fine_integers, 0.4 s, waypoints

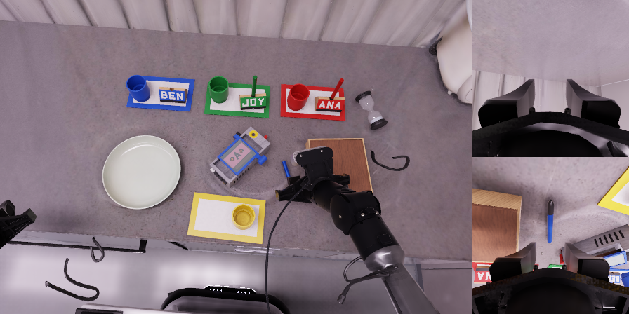R 363 -170 75, 47 22 -85, -31 95 8, 39. L 232 425 191, 67 36 -65, -48 88 0, 35. Camera 152 -26 762, 35 1 -94, 5 -100 1
36286,-17045,7478,-3751,25814,2177,3911,23173,42467,19084,-5620,22153,2613,3534

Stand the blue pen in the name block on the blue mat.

35447,-17068,5423,-3824,25757,1312,4026,23175,42467,19087,-5622,22150,2612,3618
